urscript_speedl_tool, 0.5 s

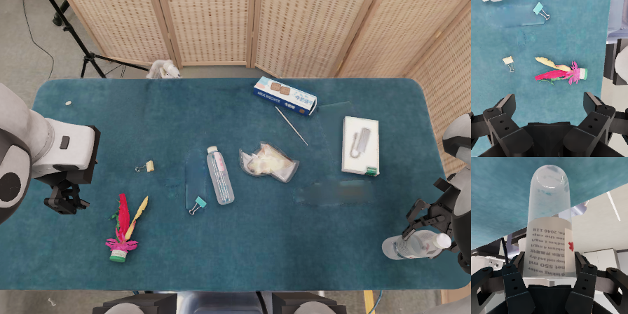R 447 727 59, -51 58 -63, 77 -1 -63, 57. L -303 560 166, 1 100 -2, 1 -2 -100, 85. Camera 873, 0 93 37, 100 0 0

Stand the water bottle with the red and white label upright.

speedl(in_tool([-0.001, 0.000, -0.001, 0.00, 0.00, 0.00]), a=5) # right
rq_move(204) # right
speedl(in_tool([0.000, 0.000, 0.000, 0.00, 0.00, 0.00]), a=5) # left
rq_move(0) # left
